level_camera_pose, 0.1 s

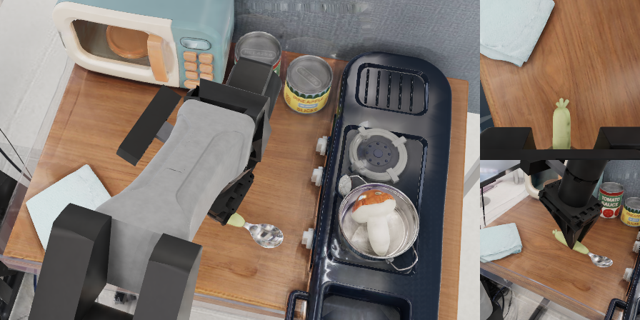R -26 763 306, -30 94 15, 47 2 88, 18. Camera 822, 0 90 44, 100 0 0
R494691327470594515547502588018

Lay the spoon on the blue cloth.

R494691327470594515547501588014
